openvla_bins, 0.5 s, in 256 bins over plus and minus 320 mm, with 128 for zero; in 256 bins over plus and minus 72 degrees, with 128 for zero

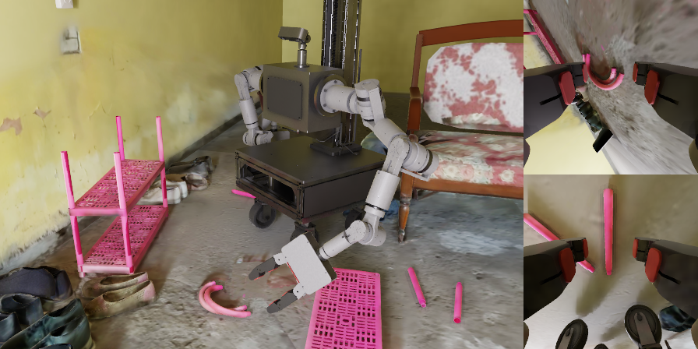R 71 22 2698, 2 94 34, 97 -10 22, 106. L 8 414 1632, -64 55 54, 47 83 -29, 106. Camera 1042, 0 -94 -34

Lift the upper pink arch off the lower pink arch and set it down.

128 128 128 128 128 128 255 86 139 113 60 194 160 255
